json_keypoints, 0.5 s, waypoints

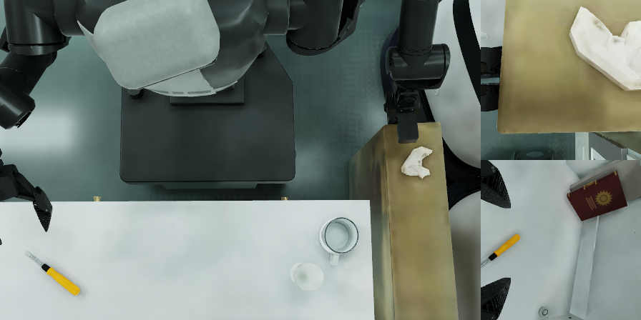R 373 -340 222, 77 22 -60, 27 -96 0, 92. L 61 545 -150, 23 17 -96, 2 -98 -17, 3. Camera 393 103 1426, -15 0 -99, 1 100 0
{"right": {"points": [280.4, -366.4, 293.9, 358.0, -286.3, 222.4, 388.3, -394.5, 222.4]}, "left": {"points": [33.7, 524.6, -35.0, 61.4, 533.9, -152.0, 60.9, 556.7, -148.0]}}

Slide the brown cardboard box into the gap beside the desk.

{"left": {"points": [34.4, 524.7, -33.0, 61.8, 533.6, -150.1, 61.3, 557.2, -146.0]}}
